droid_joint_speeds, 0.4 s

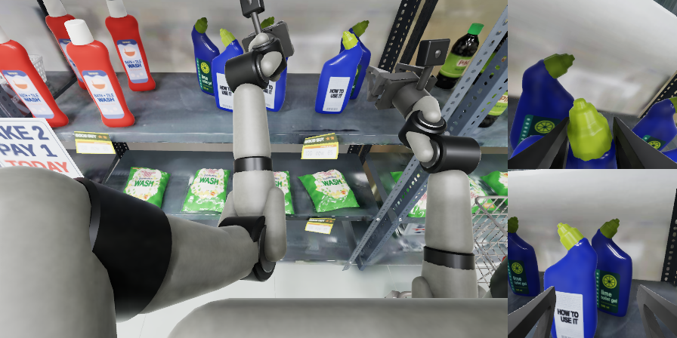R joints 8 10 13 -137 14 31 -15, 611 -232 178, 97 18 14, 18 -98 1, 67. L joints -9 -30 -6 -109 1 44 0, 716 3 213, 96 -29 -5, -24 -88 41, 36. Torso joints 560. Base. Camera 66 60 419, 70 0 -71, 0 -100 0

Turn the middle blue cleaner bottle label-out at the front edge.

[0.00, 0.00, 0.00, 0.00, 0.00, 0.00, 0.00, 0.26, -0.05, 0.42, 0.05, -0.29, 0.47, 0.44, -0.48, 1.00, 0.000, 0.000, 0.000, 0.000]
